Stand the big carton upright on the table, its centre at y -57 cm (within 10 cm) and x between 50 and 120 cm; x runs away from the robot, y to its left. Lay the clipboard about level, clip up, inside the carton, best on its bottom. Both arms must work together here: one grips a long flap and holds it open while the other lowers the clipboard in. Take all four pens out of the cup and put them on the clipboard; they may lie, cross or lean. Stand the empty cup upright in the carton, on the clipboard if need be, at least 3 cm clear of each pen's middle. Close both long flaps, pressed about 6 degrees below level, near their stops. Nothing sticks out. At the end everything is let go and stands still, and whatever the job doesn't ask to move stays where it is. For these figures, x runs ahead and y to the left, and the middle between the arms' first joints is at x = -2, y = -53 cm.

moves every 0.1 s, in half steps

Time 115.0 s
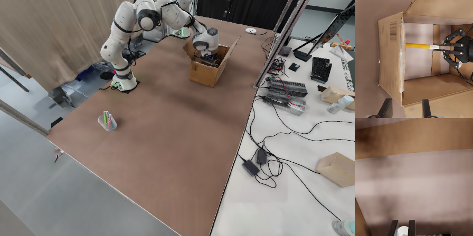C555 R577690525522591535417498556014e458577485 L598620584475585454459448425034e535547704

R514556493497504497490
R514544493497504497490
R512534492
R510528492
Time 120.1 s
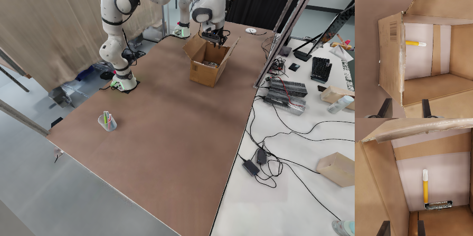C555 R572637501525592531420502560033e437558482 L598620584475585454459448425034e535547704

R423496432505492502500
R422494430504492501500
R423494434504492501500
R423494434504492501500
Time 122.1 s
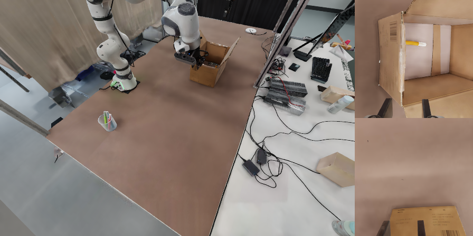C555 R527637440521594528416502555033e410547478 L598620584475585454459448425034e535547704

R399496466494484500500
R398496468494484502500
R398496468494484502500
R398496468496484501500
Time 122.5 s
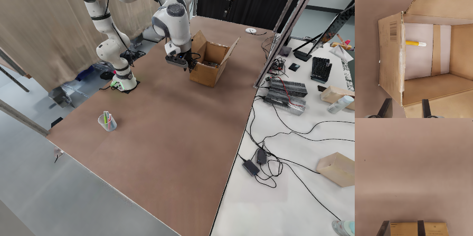C555 R514637432518595525414503551033e404546480 L598620584475585454459448425034e535547704

R398498468496484501500
R396498469494484502500
R396500471494484500500
R398500475494484500500
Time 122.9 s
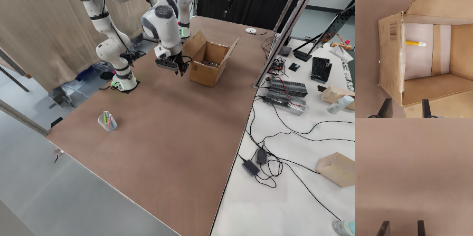C555 R501637424516596523412504548033e398545482 L598620584475585454459448425034e535547704

R396502477496482499500
R397502479496482501500
R396504482496484501500
R396506482494484502500
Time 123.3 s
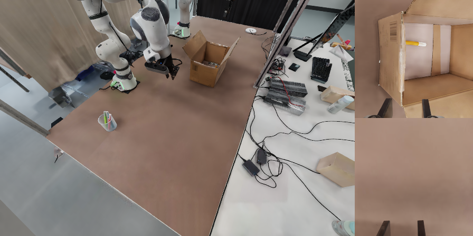C555 R488638417514597521410504543033e392545484 L598620584475585454459448425034e535547704

R398506483494484502500
R397506486494484502500
R395506486496482499500
R396508488496482499500
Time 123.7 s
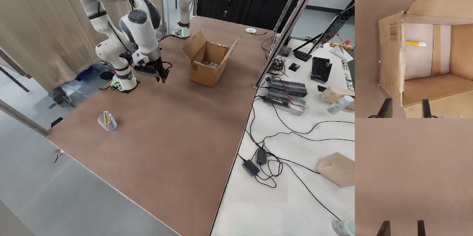C555 R474639411512598518408504539033e387545487 L598620584475585454459448425034e535547704

R396508488496484499500
R397510490494484502500
R397510492494484502500
R398512494494482502500
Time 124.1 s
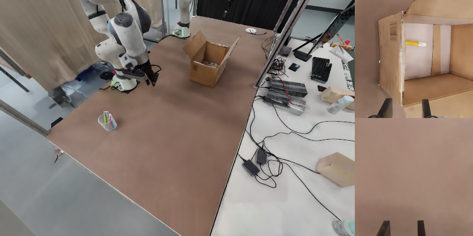C555 R459641406510598515406504535033e382545490 L598620584475585454459448425034e535547704

R399512496494482500500
R401512495496484499500
R401514495494484500500
R401514495494484500500
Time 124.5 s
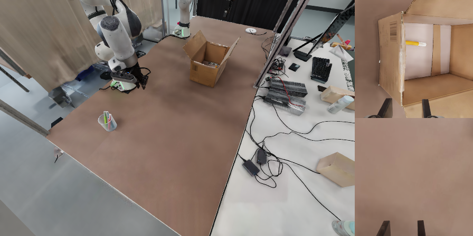C555 R445644403507599513405503530033e378546493 L598620584475585454459448425034e535547704

R402516494494484500500
R402516494494484500500
R402518494493484498500
R404518494491484499500e480510545
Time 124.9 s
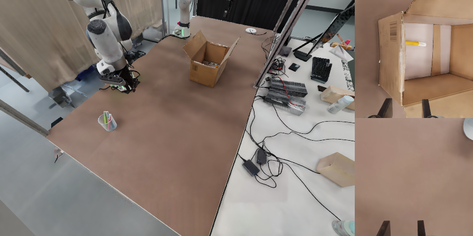C555 R430646400505599512403502526033e374547496 L598620584475585454459448425034e535547704

R406518493491484499500e482510545
R406520493491484499500
R408520492491484499500
R407520490491484499500
